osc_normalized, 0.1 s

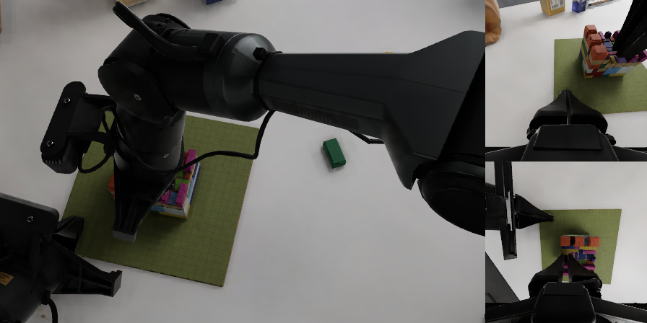R 275 41 65, 0 17 -99, 88 -47 -8, 6. L 271 132 13, 62 -40 -68, -54 -84 0, 0. Camera 8 -3 688, 39 -9 -92, -27 -96 -2

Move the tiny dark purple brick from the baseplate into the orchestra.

[-0.001, 0.004, -0.013, 0.000, 0.000, 0.000, 1.00, -0.003, -0.001, 0.000, 0.000, 0.000, 0.000, 1.00]
